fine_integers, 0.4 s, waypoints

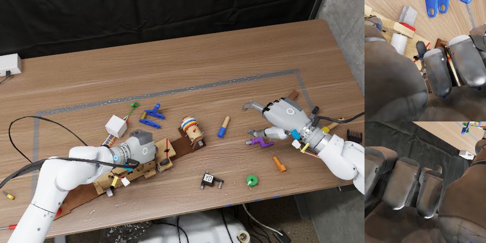R 480 -210 227, 42 45 -78, -86 -8 -51, 57, tips -69 -129 234, -66 -198 235, -30 -145 134, -9 -147 131, 10 -154 122. L 513 134 90, 64 15 -75, 26 -96 3, 56, tips -67 136 226, -67 204 227, -30 153 127, -9 155 123, 10 161 115. Camera 47 80 1131, 46 -9 -88, -19 -98 0
48024,-21019,22697,-19200,15591,-607,5713,-6919,-12881,23423,-6572,-19820,23484,-2995,-14458,13418,-895,-14681,13051,996,-15350,12243,51275,13450,8994,-28514,-3987,-10721,5637,-6742,13551,22556,-6689,20412,22657,-2982,15291,12708,-903,15482,12336,1035,16050,11513

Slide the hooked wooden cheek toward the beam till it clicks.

48030,-21027,22707,-19198,15603,-608,5982,-6884,-12967,23422,-6568,-19812,23484,-2993,-14454,13423,-897,-14685,13046,996,-15352,12241,51615,13429,8070,-28541,-3999,-10690,4597,-6612,13850,22538,-6592,20172,22655,-2982,15291,12708,-899,15473,12348,1035,16050,11513
